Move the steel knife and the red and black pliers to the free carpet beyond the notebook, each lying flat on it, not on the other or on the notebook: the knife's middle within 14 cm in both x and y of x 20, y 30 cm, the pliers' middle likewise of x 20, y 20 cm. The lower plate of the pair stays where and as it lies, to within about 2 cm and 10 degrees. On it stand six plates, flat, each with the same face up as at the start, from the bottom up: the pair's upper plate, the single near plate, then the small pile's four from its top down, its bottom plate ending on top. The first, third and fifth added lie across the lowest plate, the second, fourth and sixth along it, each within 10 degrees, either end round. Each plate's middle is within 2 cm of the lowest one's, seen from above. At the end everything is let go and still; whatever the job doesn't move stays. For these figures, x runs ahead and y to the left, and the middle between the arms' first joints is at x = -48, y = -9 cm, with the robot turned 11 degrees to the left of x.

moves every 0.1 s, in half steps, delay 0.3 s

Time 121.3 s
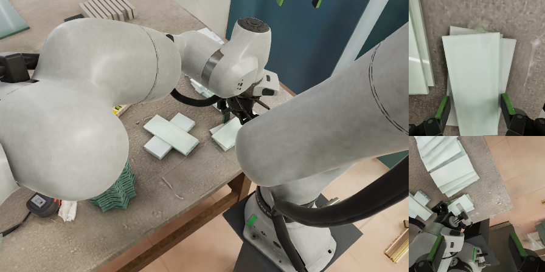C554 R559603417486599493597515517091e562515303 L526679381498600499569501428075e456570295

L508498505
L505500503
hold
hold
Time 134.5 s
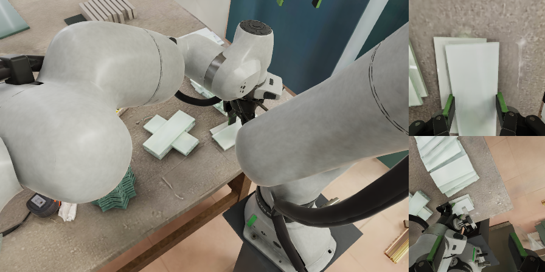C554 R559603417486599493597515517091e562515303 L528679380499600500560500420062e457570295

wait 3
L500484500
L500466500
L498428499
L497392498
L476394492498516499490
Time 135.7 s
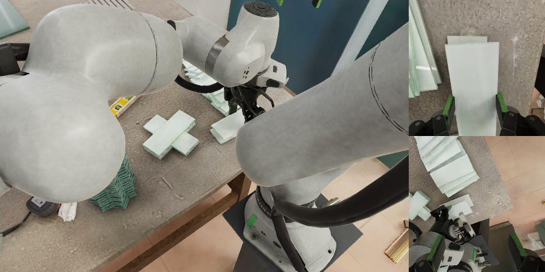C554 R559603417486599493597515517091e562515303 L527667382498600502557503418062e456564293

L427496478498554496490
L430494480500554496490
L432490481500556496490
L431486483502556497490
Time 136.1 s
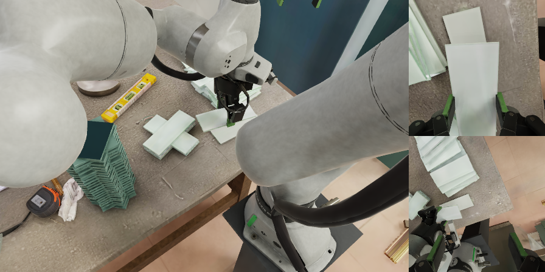C554 R559603417486599493597515517091e562515303 L514664380498600499531500405062e447556292

L431486483502556497490
L431486485502556497490
L431486485502556497490
L433486486502556497490
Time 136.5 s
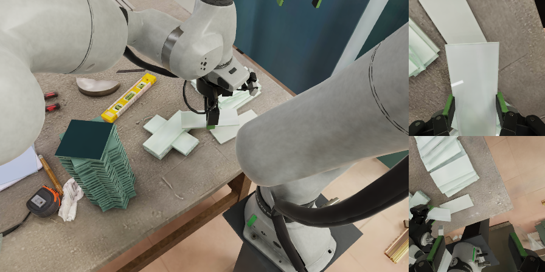C554 R559603417486599493597515517091e562515303 L503664379498600499503499400062e440551291

L433486486502554497490
L433486486505554496490
L433486486505554496490
L444502488505548496490
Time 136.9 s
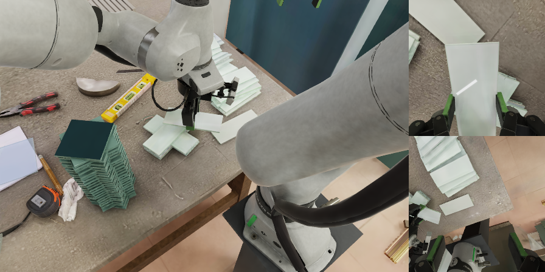C554 R559603417486599493597515517091e562515303 L493664378498600498478498402062e433547290

L455514489504538498490
L472520492504528498490
L487522494502520497490
L498520499503514495490
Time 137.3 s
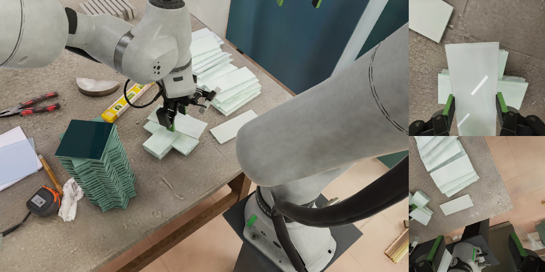C554 R559603417486599493597515517091e562515303 L481666376499600499452498412062e426544289

L502518504503510495490
L505518508503508495490
L504518509503506495490
L503518511503506495490
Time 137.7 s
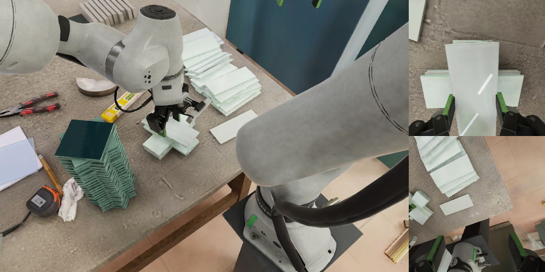C554 R559603417486599493597515517091e562515303 L478669374498600499445498416062e424544289

L504516512503506495490
L504516512503506495490
L504514512505504496490
L504510512505504496490
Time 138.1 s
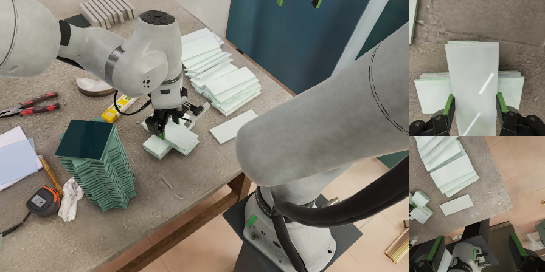C554 R559603417486599493597515517091e562515303 L477672374498600498443497418062e424545289

L504508512505502496490
L504506512503502495490
L504504512
L506502513
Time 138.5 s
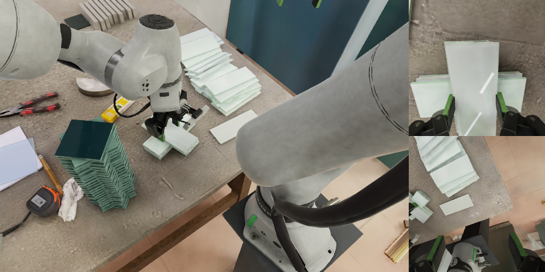C554 R559603417486599493597515517091e562515303 L477673374498600499442498418062e424546290

L506502513
L507502511
L505502510
L506502506
L507500504
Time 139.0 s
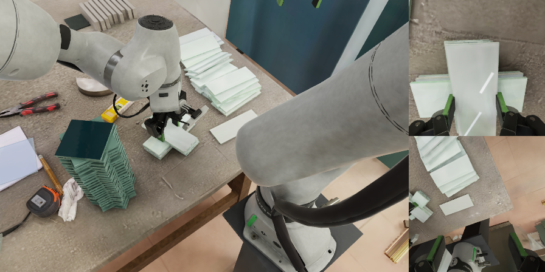C554 R559603417486599493597515517091e562515303 L477674375499600499442499419062e423546290

L506498501
L506496501
L503498502
hold
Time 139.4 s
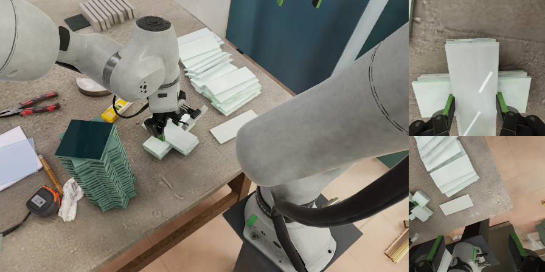C554 R559603417486599493597515517091e562515303 L477674375500600500442500419062e423546291

hold
hold
L499500502499500502522
L499500502499500502522
L500500500499500502522
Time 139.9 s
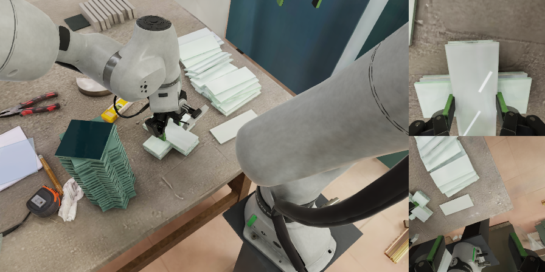C554 R559603417486599493597515517091e562515303 L478674375500600500441500419062e422546291

L498500499499500502516
hold
L499502497
hold
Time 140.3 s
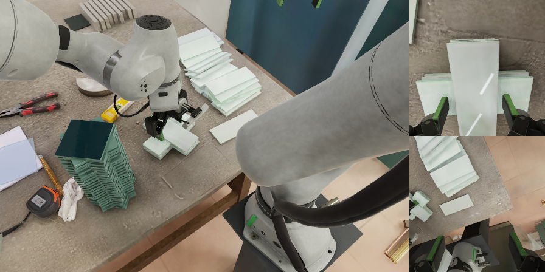C554 R559603417486599493597515517091e562515303 L477674376500600500442501419083e422547291

hold
hold
hold
hold
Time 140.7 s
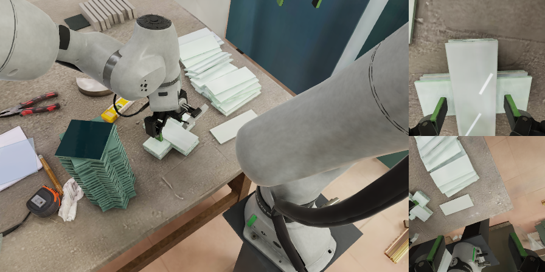C554 R559603417486599493597515517091e562515303 L477674376500600500441500419083e423547291

hold
L500484500
L500468500
L511454502500490500487
L522444502500482500487
L539456501500466500487
L557470500500454500500
L571484500498448499500
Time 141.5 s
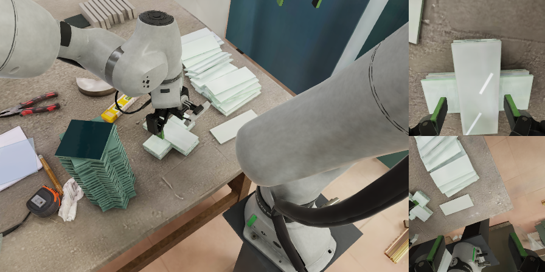C554 R559603417486599493597515517091e562515303 L479671377500600500443500418071e424547291

L574494502498446499500
L575502509498444496500
L574508513498442496500
L574512518496442495500
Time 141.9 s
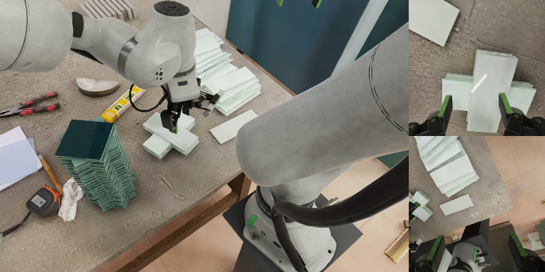C554 R559603417486599493597515517091e562515303 L488667378498600502462501407070e428547291

L574512518496442495500
L575510519498442496500
L577508520498442496500
L578506518498444496500
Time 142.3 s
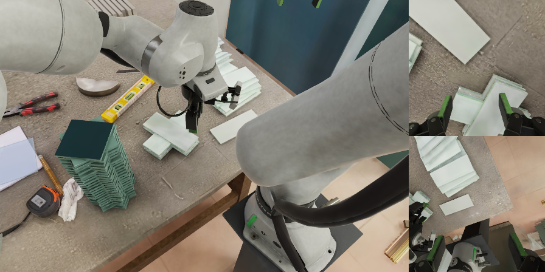C554 R559603417486599493597515517091e562515303 L499668379498600501489501401070e436551292

L578506518498444496500
L574506521498446496500
L568506519499450494500
L555504518499458494500
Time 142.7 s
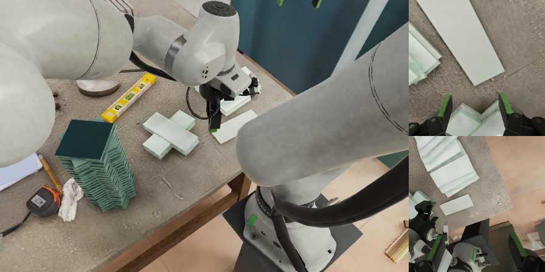C554 R559603417486599493597515517091e562515303 L510669381497600501516502401070e444557294

L547502515499464494500
L539500513496470495500
L533498511496474495500
L527498510498480496500
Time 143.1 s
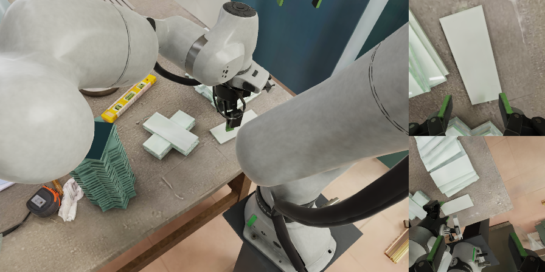C554 R559603417486599493597515517091e562515303 L519671383498600501536502407070e450563295

L525498509499482494500
L526498507499482494500
L523496505498484496500
L521496504498484496500
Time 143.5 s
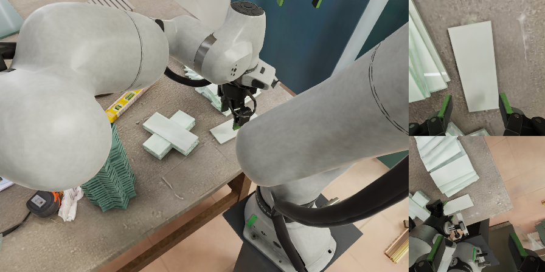C554 R559603417486599493597515517091e562515303 L522671385498600501545502411070e453566295

L521496504498486496500
L520496503499488494500
L518496502499490494500
L513496501498490496500
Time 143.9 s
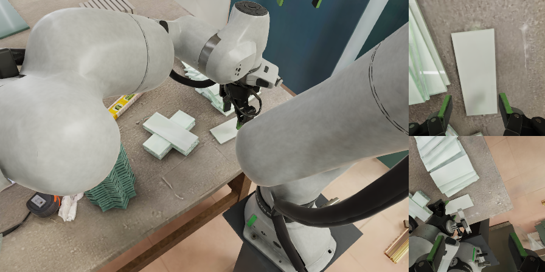C554 R559603417486599493597515517091e562515303 L524671385497600501549502413070e455568295

L513494501498492496500
L512494500498492496500
L512494500499494494500
L510494499499494494500
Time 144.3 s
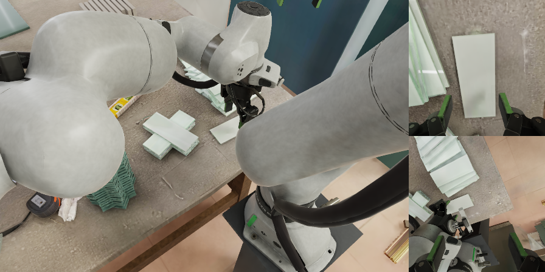C554 R559603417486599493597515517091e562515303 L525671385498600501551502414070e455569295

L510494499499494494500
L508494503
L506496501
L503496502
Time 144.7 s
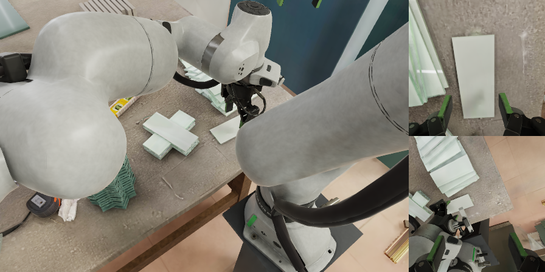C554 R559603417486599493597515517091e562515303 L526671385498600500553501415070e456570295

hold
hold
hold
hold
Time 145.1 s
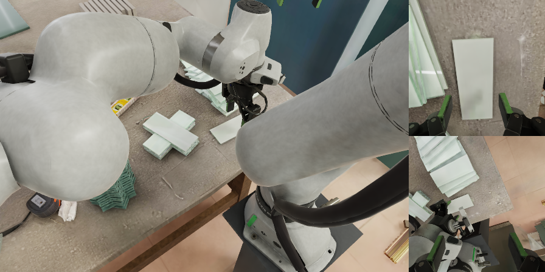C554 R559603417486599493597515517091e562515303 L527671385500600500554500416070e456570295

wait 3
L498498496
L498498496
L498514496
L499528497
L499528497
L501534498
L504536500
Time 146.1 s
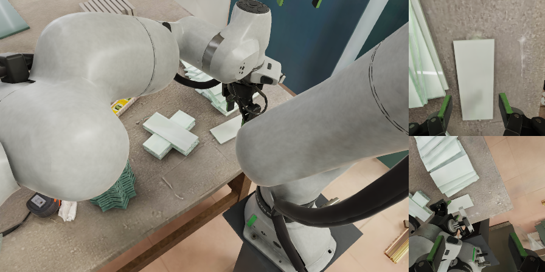C554 R559603417486599493597515517091e562515303 L527671386500600500554500416070e456570295

L505538503
L505534503
L505532503
L507530504
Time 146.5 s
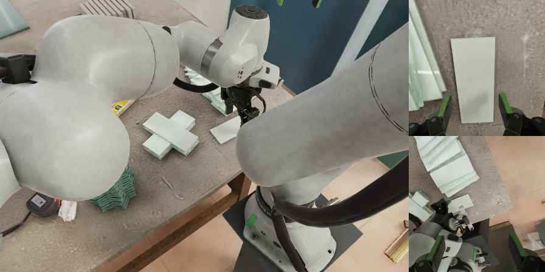C554 R559603417486599493597515517091e562515303 L526675385500600500554500416070e456570295

L506526506
L506524506
L507524507
L507522507
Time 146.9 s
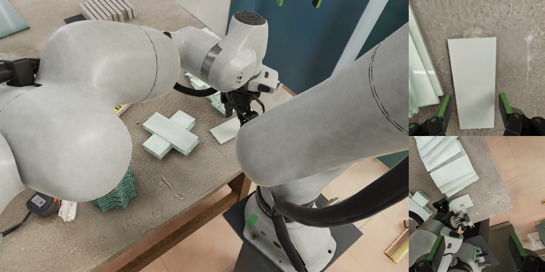C554 R559603417486599493597515517091e562515303 L526677385500600499554500416070e456572296

L507520507
L507518507
L506516509
L506514509
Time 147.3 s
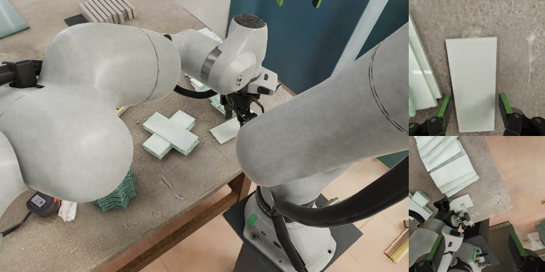C554 R559603417486599493597515517091e562515303 L526679384500600499554500416070e457572296

L506514509
L506512509
L506508509
L504504509
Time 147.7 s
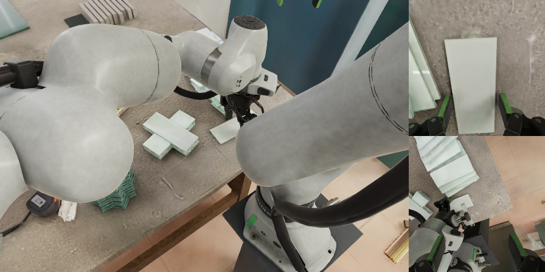C554 R559603417486599493597515517091e562515303 L526679384500600499554499416070e457573296

L500500507
L498498503
L494498501
L496498500
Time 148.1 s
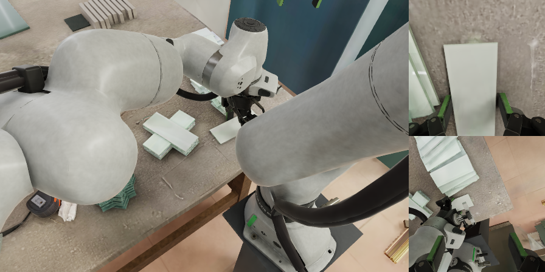C554 R559603417486599493597515517091e562515303 L527681385501600500554499416070e457575296

L494498499
L495498497
L495498497
L498498496
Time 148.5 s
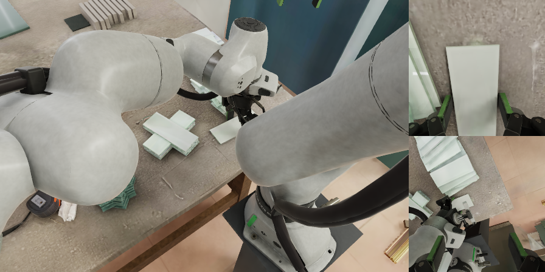C554 R559603417486599493597515517091e562515303 L527681386501600500554500416070e457575296

L498498496
L498498496
hold
hold
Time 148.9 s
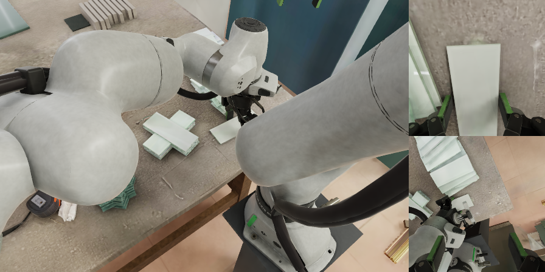C554 R559603417486599493597515517091e562515303 L527681386500600500554500416070e457575296

L499498497499498502460
L499498497499498502460
L501498498500498500460
L502500497500500500460
L503500499500500500460
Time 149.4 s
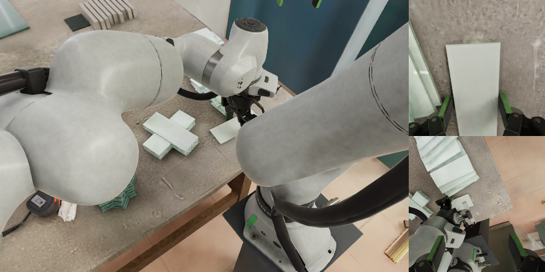C554 R559603417486599493597515517091e562515303 L526681386499600500554500416062e457575296

L501500498500500500460
hold
hold
hold
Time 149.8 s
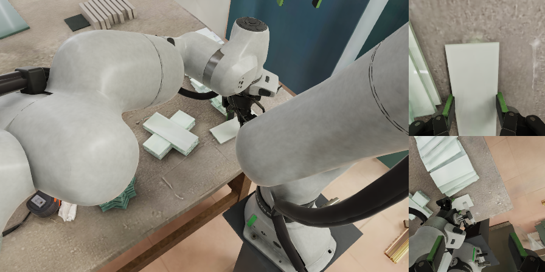C554 R559603417486599493597515517091e562515303 L527681385499600500554500416062e458575296

hold
L499484502
L499468502
L499430502
L498396499
L468384492498492499490
L439388481498486499490
L413426469497482498490
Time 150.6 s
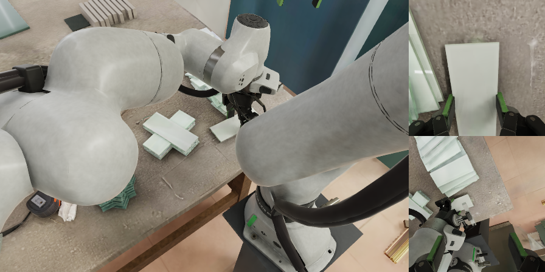C554 R559603417486599493597515517091e562515303 L527675386499600501554501416062e457572295

L396462459493480496490
L397486454494478494490
L429498458495484492490
L435498457495484492490
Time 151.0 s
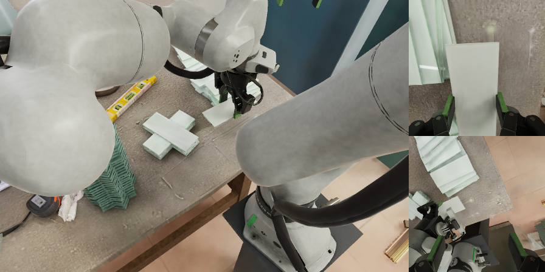C554 R559603417486599493597515517091e562515303 L519662387496600502559504419062e453562293

L434494459496482491490
L426490461498478492490
L440488467498484492490
L433486468500482493490
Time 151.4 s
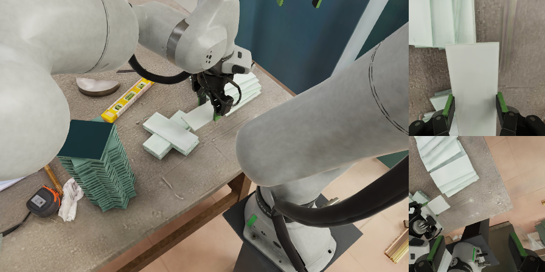C554 R559603417486599493597515517091e562515303 L504663384496600501567503426062e444552291

L428486469500482493490
L419488468500478493490
L422502470500480493490
L433512472500482493490
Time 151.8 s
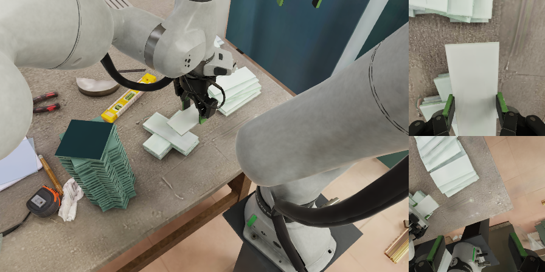C554 R559603417486599493597515517091e562515303 L493663381497600500573503432062e439546288

L449520475500486493490
L472514480500490493490
L488514485501492494490
L495512490501494494490
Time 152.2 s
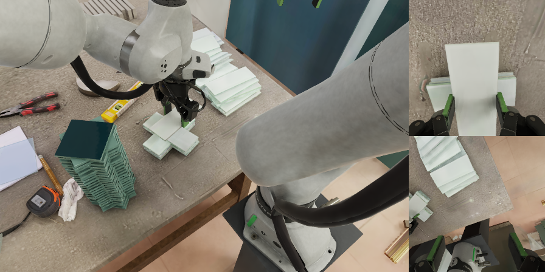C554 R559603417486599493597515517091e562515303 L482665378497600500578502437062e435542286

L498512492501494494490
L499510494501496494490
L499512497501496494490
L498512499501496494490
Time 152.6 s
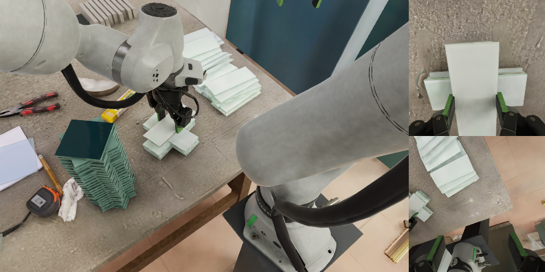C554 R559603417486599493597515517091e562515303 L478669377497600499580502440062e434542286

L500512500501496494490
L501512503501496494490
L502512504501496494490
L504512505501496494490
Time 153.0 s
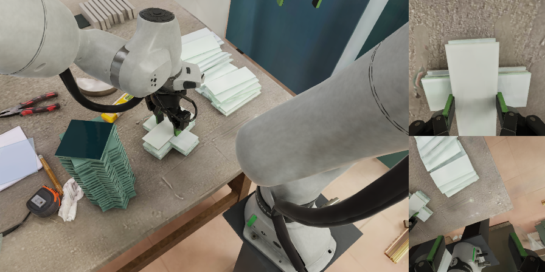C554 R559603417486599493597515517091e562515303 L477671376497600499580502440062e434542286

L505512503501498494490
L507508504501498494490
L507506504
L506504506
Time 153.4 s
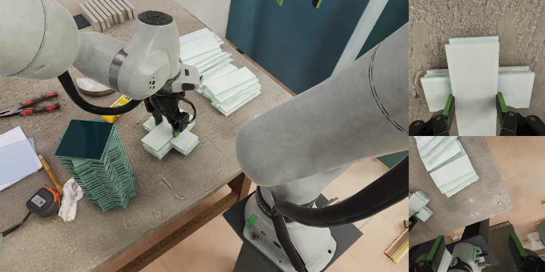C554 R559603417486599493597515517091e562515303 L476672375497600499581502441062e434542286

L506504506
L506504506
L505504503
L504502500
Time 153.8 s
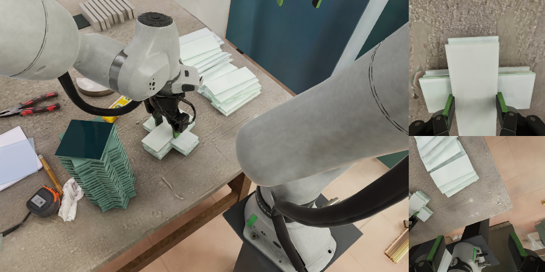C554 R559603417486599493597515517091e562515303 L476672375498600500581502441062e434542286

hold
hold
hold
hold
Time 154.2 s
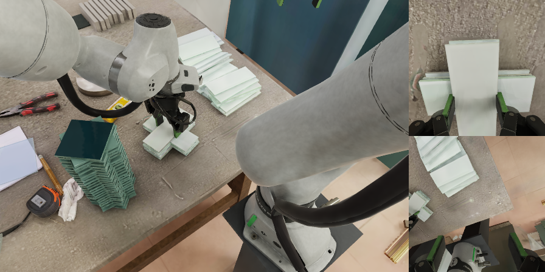C554 R559603417486599493597515517091e562515303 L477673376499600500582501442062e434542287

hold
L499500502500502500521
L500500500500500500520
L500500500500500500520
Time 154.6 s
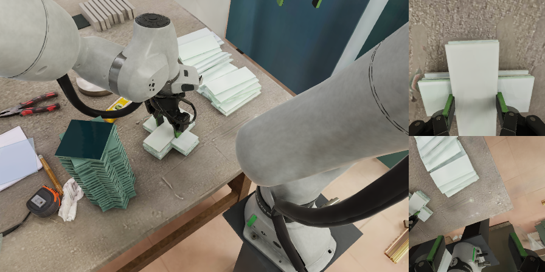C554 R559603417486599493597515517091e562515303 L477673376500600500581500442062e434543287

L500500500500500500515
hold
hold
hold
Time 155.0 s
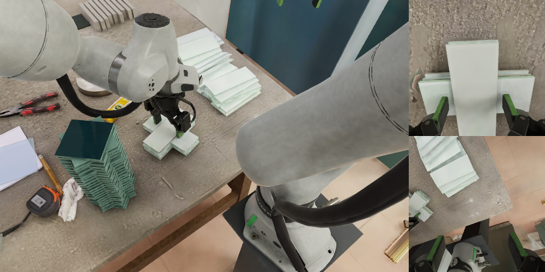C554 R559603417486599493597515517091e562515303 L477673376500600500581500442082e433542287

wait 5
L500486500
L500474500
L502444501499500502509
L502418504499500502509
L506390509497500501509
L511374512
L512382515
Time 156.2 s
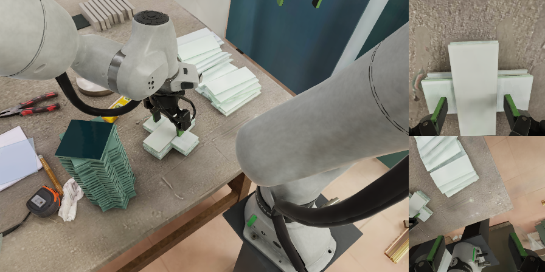C554 R559603417486599493597515517091e562515303 L477670377500600501581500442087e433541286

L512398515
L511436509
L507468504
L504490500
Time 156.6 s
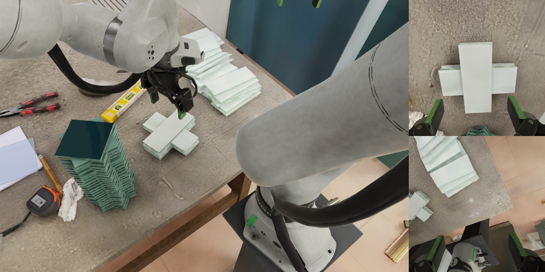C554 R559603417486599493597515517091e562515303 L479652379500600501581501442091e433536281

L504498498
L504498498
L504496500
L503496502
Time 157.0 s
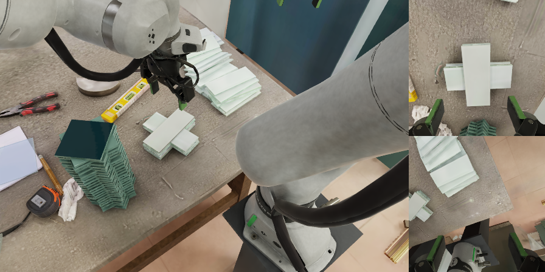C554 R559603417486599493597515517091e562515303 L479648380500600501581501442091e433535279

L502498504
L502502504
L502504504
L501504503
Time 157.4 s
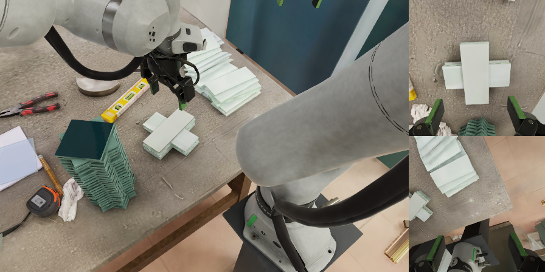C554 R559603417486599493597515517091e562515303 L479647379500600500581500441091e433535279

hold
hold
hold
hold
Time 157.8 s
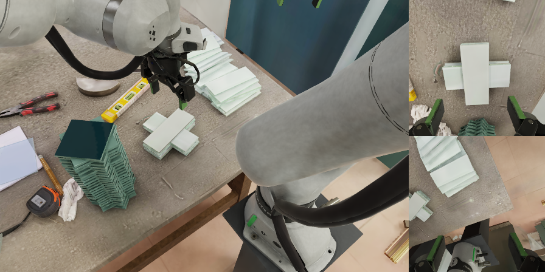C554 R559603417486599493597515517091e562515303 L479648380500600499581500442091e433535280

hold
hold
hold
hold
